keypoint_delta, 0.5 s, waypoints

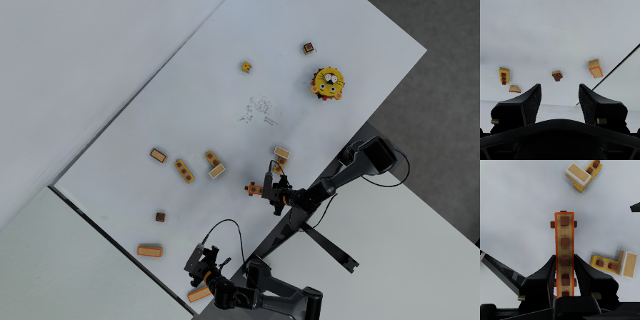R 111 1259 -70, -39 92 7, 17 0 98, 31. L -154 1173 -282, -48 82 30, -51 1 -86, 54. Camera 1340, 0 100 4, 100 0 0

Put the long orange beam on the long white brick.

R492503501507501532496501471 L500500500497500496502500504
